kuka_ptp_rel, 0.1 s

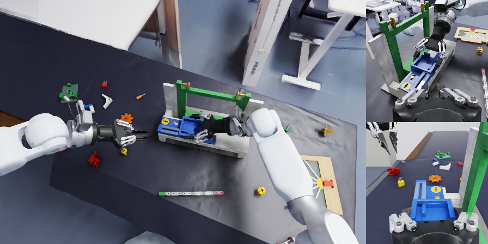R joints -1 65 -39 57 38 -3 -69, 554 62 98, -9 88 -47, 100 10 0, 80. L joints 132 4 -82 -119 -69 16 19, 450 165 185, 46 -67 -58, -82 -57 0, 16. Camera 198 -45 898, 42 14 -90, 31 -95 0

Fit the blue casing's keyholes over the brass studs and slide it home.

R: PTP_REL {A1 0.50, A2 -0.34, A3 -1.21, A4 -0.01, A5 1.15, A6 0.50, A7 0.36}
R: GRIP(67.1)
L: GRIP(16.5)
